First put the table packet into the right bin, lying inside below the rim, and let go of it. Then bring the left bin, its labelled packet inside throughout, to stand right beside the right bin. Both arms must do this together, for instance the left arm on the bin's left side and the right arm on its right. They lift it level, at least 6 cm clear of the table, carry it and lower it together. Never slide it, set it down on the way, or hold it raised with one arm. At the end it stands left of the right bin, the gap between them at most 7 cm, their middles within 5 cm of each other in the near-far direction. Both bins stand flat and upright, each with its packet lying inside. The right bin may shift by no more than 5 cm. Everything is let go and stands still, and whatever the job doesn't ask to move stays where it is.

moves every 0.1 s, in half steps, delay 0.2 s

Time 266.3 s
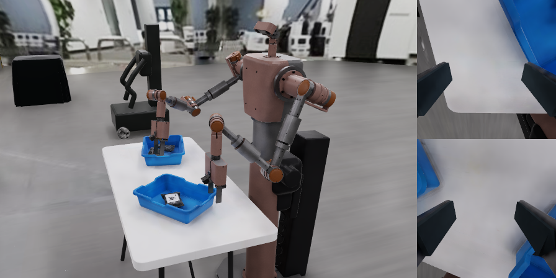C519 R434685700492595469443521579062e479648787 L504685592497600499465500594078e565665605

R501512432489484513500
R501512432487484512500
R503512433487482512500
R503512433487482512494
R503512433490482511494
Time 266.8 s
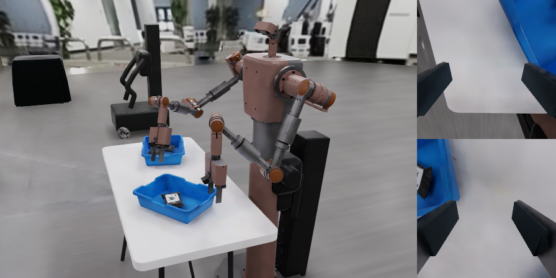C519 R433687684487590458429521568058e482649782 L504685592497600499465500594078e565665605

R503510439490486509495
R503508450494490506500
R502506458494492504500
R502502475
R500502481
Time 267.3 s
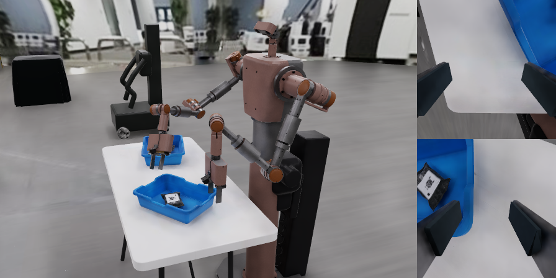C519 R434690669486585449420521556051e484648776 L504685592497600499465500594078e565665605

R499500478
R501500479
R502500484
R500500487
R500500487
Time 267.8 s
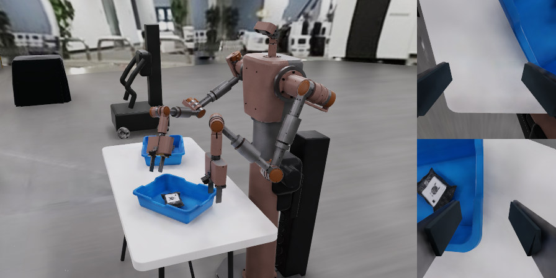C519 R435690664486585449420521556051e485646773 L504685592497600499465500594078e565665605

R500500487
R500500487
R500500489
R500500494
hold
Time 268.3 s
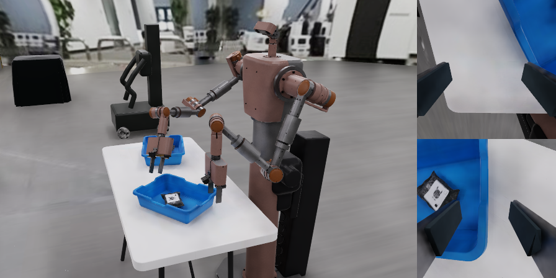C519 R435690661486585449420521556051e485644770 L504685592497600499465500594078e565665605

hold
hold
R500504500 L490504505504490501500
R503508499 L482506508505480504500
R503512499 L480510510507478505492
R503512499 L480516508508478503492
